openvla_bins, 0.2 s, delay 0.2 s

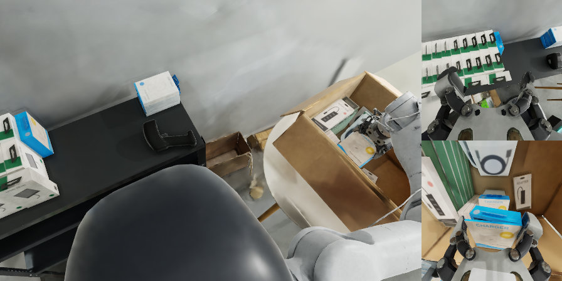R 561 9 979, 5 34 94, 57 76 -30, 114. L -572 57 619, -20 -44 88, 97 -23 11, 120. Camera 1081, 0 -47 -88

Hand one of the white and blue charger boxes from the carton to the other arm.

126 106 94 147 144 99 219 129 127 128 129 129 128 255
